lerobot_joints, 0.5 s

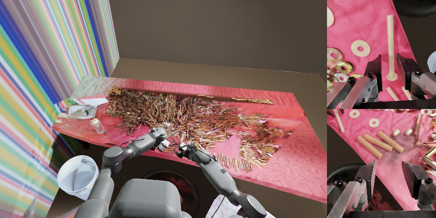R joints -25 46 -25 86 47 -39 -11, 589 -111 79, 48 43 -76, 67 -74 0, 38. L joints -3 -85 57 -44 27 19 71, 624 84 12, 17 21 -96, -90 42 -7, 20. Camera -46 -31 1287, 65 4 -76, 10 -100 3
{"right_j1.pos": -24.5, "right_j2.pos": 46.3, "right_j3.pos": -25.2, "right_j4.pos": 86.0, "right_j5.pos": 47.3, "right_j6.pos": -38.9, "right_j7.pos": -10.8, "right_grip.pos": 38, "left_j1.pos": -3.4, "left_j2.pos": -84.5, "left_j3.pos": 57.3, "left_j4.pos": -43.5, "left_j5.pos": 26.5, "left_j6.pos": 18.8, "left_j7.pos": 71.4, "left_grip.pos": 20}

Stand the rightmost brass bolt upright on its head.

{"right_j1.pos": -24.5, "right_j2.pos": 46.3, "right_j3.pos": -25.2, "right_j4.pos": 86.0, "right_j5.pos": 47.3, "right_j6.pos": -38.9, "right_j7.pos": -10.8, "right_grip.pos": 37, "left_j1.pos": -3.2, "left_j2.pos": -84.3, "left_j3.pos": 57.1, "left_j4.pos": -43.9, "left_j5.pos": 26.3, "left_j6.pos": 19.3, "left_j7.pos": 71.3, "left_grip.pos": 0}
